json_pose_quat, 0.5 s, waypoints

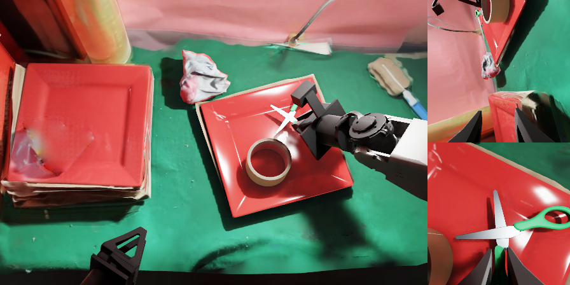R 520 -136 55, 45 43 -78, 69 -72 1, 15. L 284 172 143, 77 -50 -40, -31 25 -92, 31. Camera 166 49 946, 34 -1 -94, -3 -100 0
{"right": {"position": [0.520, -0.136, 0.055], "rotation": [0.120, -0.876, -0.353, -0.307], "gripper": 0.015}, "left": {"position": [0.284, 0.172, 0.143], "rotation": [0.273, -0.385, 0.741, -0.477], "gripper": 0.031}}

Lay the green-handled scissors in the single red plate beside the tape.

{"right": {"position": [0.517, -0.133, 0.035], "rotation": [0.124, -0.876, -0.352, -0.306], "gripper": 0.000}, "left": {"position": [0.283, 0.172, 0.141], "rotation": [0.270, -0.388, 0.742, -0.476]}}
